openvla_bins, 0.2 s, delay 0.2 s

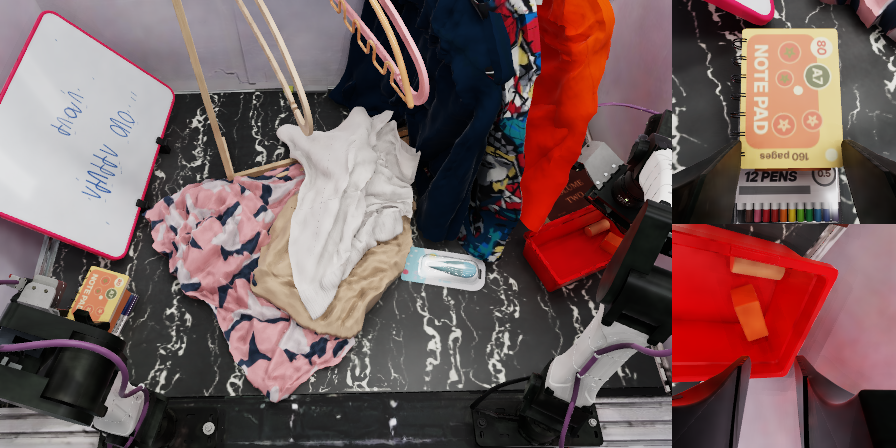R 526 -7 994, 15 23 96, 70 -72 7, 35. L -433 164 948, 25 -50 83, 96 22 -16, 75. Camera 957, -1 -51 -86

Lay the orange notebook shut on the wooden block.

126 134 140 122 125 129 95 128 128 128 128 128 128 175
